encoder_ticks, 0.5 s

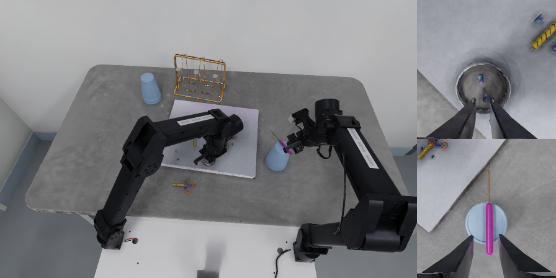R joints -1 76 63 -52 -15 -30, 311 -264 166, 39 25 -89, 54 -84 0, 23. L joints -47 126 102 -66 -7 -91, 300 3 43, 6 9 -99, 69 -73 -2, 12. Camera -166 2 853, 57 2 -82, 6 -100 2
2032,2916,2766,1459,1875,1702,23,1509,3485,3207,1298,1964,1013,12

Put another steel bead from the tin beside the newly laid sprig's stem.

2032,2916,2766,1459,1875,1702,24,1510,3489,3179,1337,1965,1021,11
